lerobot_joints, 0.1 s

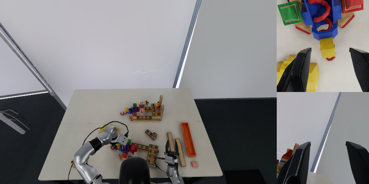R joints 14 -33 2 -17 -9 -34 -37, 255 -223 210, 80 -6 59, -33 -88 35, 40. L joints -108 64 -93 -3 -27 19 -75, 284 109 135, -4 -15 -99, -90 44 -3, 47. Camera -64 -9 1015, 67 -3 -74, -4 -100 0
{"right_j1.pos": 13.8, "right_j2.pos": -33.4, "right_j3.pos": 2.2, "right_j4.pos": -16.8, "right_j5.pos": -8.8, "right_j6.pos": -34.3, "right_j7.pos": -37.0, "right_grip.pos": 49, "left_j1.pos": -107.6, "left_j2.pos": 64.4, "left_j3.pos": -92.6, "left_j4.pos": -3.0, "left_j5.pos": -27.4, "left_j6.pos": 18.7, "left_j7.pos": -75.1, "left_grip.pos": 56}

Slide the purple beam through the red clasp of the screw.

{"right_j1.pos": -4.2, "right_j2.pos": -22.4, "right_j3.pos": 1.9, "right_j4.pos": -14.3, "right_j5.pos": -16.9, "right_j6.pos": -13.0, "right_j7.pos": -45.8, "right_grip.pos": 48, "left_j1.pos": -104.7, "left_j2.pos": 63.2, "left_j3.pos": -93.2, "left_j4.pos": 5.3, "left_j5.pos": -30.5, "left_j6.pos": 20.9, "left_j7.pos": -75.9, "left_grip.pos": 56}
